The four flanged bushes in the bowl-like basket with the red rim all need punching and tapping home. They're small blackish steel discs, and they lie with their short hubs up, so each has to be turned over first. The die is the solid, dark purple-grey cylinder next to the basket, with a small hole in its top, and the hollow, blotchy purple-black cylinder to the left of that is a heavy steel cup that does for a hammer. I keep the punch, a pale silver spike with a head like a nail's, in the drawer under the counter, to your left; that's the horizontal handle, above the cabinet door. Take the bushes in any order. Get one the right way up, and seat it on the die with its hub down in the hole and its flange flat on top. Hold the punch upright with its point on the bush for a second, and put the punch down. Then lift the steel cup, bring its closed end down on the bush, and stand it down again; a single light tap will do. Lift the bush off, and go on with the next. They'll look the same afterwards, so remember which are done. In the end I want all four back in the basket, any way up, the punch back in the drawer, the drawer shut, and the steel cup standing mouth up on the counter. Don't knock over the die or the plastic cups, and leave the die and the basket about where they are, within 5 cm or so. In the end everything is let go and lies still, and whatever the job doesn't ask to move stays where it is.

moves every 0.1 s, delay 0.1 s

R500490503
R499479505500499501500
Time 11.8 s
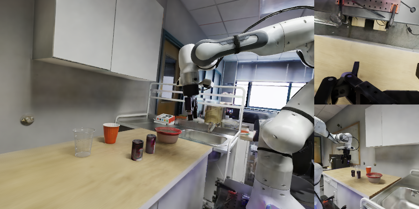C503 R545527428517598493456501410088e640447380

R495476530500496506500
R492477554501493511500
R490489577501490515500
R487501591502488517500
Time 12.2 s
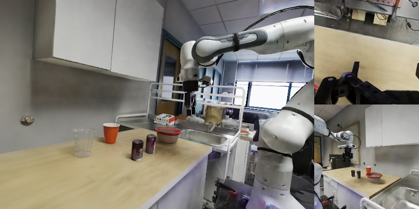C503 R543521436509599494460498409088e640447381

R485513595503487517500
R483520595504487517500
R481525593505487516460
R480527591505487516460
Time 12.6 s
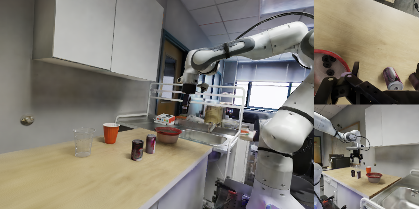C503 R539525463490599497472494404087e636446387

R478530588505487517460
R476533588505488517460
R474537583506489515460
R472540579506489514469
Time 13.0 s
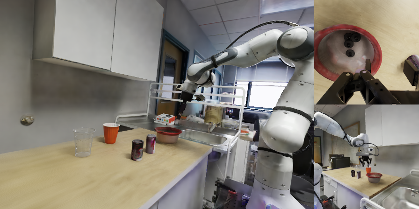C503 R535535489472596499484495401052e626444398

R472541563506491510479
R473541549505494506488
R477533532504496503500
R480524520503497502500
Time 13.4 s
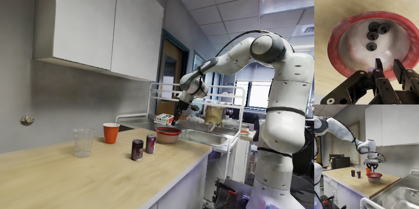C503 R529548505462593500492497400025e611445408

R486511513502498501500
R492502509
R495496508
R496495507
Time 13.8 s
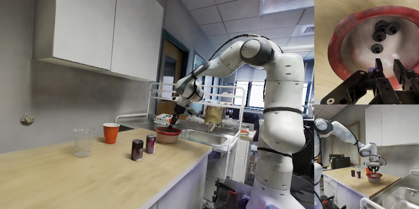C503 R526554507463593501494498400025e605447412

R497495506
R497496505
R498497504
R498499503
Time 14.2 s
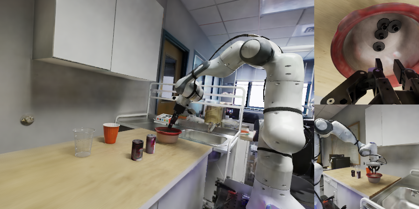C503 R525552508462592501494499400025e605447412

R499500502
hold
hold
hold
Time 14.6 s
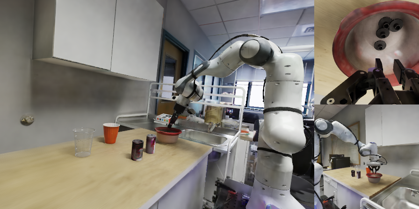C503 R525552509461592501494499400025e604447412

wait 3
R496507499501500499500
R492514499
R488523499502501498500
R486529499502500497500
R488527499501500497500
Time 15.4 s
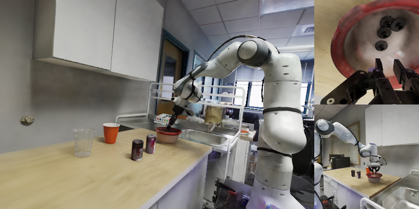C503 R523556509462592503494500400025e602447413

R490522499
R494512500
R497505501
R498500501
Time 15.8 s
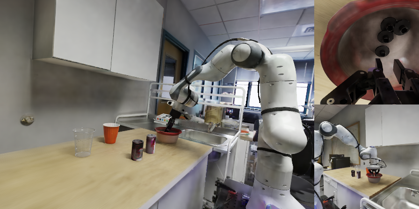C503 R520562509465593503494501400025e597449415

R498499500
hold
hold
hold
hold
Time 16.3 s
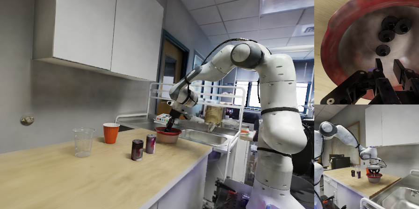C503 R520562509464593503494501400025e596449415

hold
hold
hold
hold
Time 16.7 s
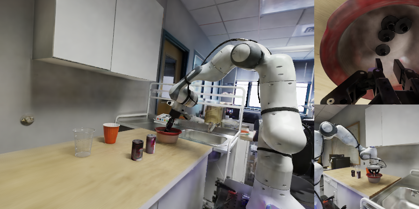C503 R519562509464593503494501400025e596449415

hold
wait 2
R497508499
R494516499500500499500
R492524500
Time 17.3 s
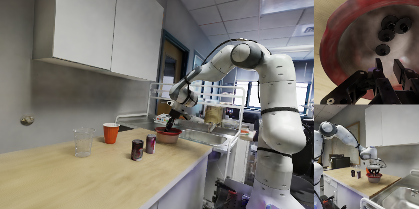C503 R519563509464593503494501400025e596450416

R491530501
R491528502
R492523503
R493517504
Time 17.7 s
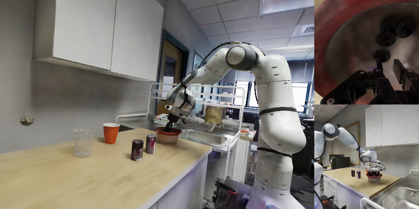C503 R517570508465593503494501400025e591452417

R494513505
R496508505
R497504504
R498501503
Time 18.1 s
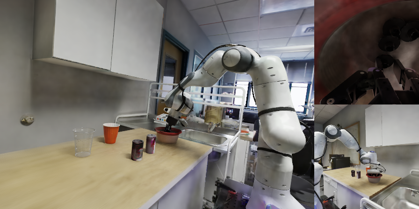C503 R515574508465594503494501400025e588453419

R498500503
R498500502
R499500502
R499500501500500500474
R499500501500500500474
